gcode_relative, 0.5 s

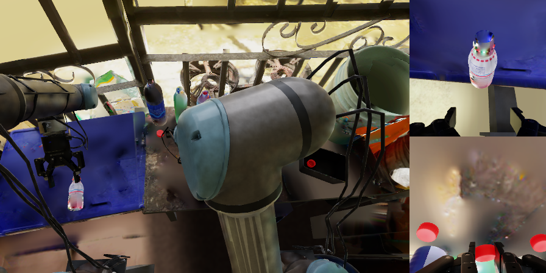R 532 36 41, 52 7 -85, -16 99 -1, 28. L 310 430 83, -85 -16 -51, 18 -98 0, 75. Camera 78 8 867, 46 -6 -89, -4 -100 5

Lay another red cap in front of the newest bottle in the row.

T1 G91 G1 X0.0 Y0.0 Z0.5 A0.0 B0.0 C0.0 S0.0
T2 G91 G1 X0.0 Y0.0 Z0.0 A0.0 B0.0 C0.0 S74.5
